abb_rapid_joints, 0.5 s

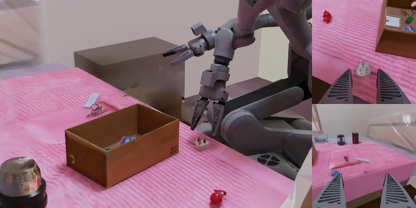R joints -127 3 9 -163 4 -17 5, 341 -272 162, 93 -3 -37, -2 -100 3, 119. L joints -68 40 156 -153 -163 -66 57, 388 274 67, 37 31 -88, 65 -76 1, 74. Camera 1016 1764 833, -27 -88 -38, -96 29 0
T_ROB_R: MoveAbsJ [-126.9,3.5,8.8,-162.6,4.1,-17.1,5.0], vmax, fine, tool0;
T_ROB_R: g_MoveTo 119.0;
T_ROB_L: MoveAbsJ [-68.2,40.1,156.4,-152.9,-162.7,-65.9,56.8], vmax, fine, tool0;
T_ROB_L: g_MoveTo 74.0;

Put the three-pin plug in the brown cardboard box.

T_ROB_L: MoveAbsJ [-64.4,40.2,157.6,-148.7,-161.7,-64.4,54.2], vmax, fine, tool0;
T_ROB_L: g_MoveTo 74.8;
